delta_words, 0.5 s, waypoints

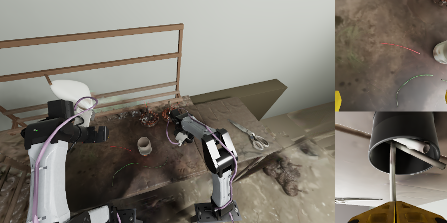R 155 736 460, 50 81 32, -60 6 79, 1. L -324 509 305, -4 87 49, 100 1 7, 94. Camera 817, 0 76 65, 100 0 0

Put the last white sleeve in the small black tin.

R down 3 near 1 tipaway 0 close 1 L right 0
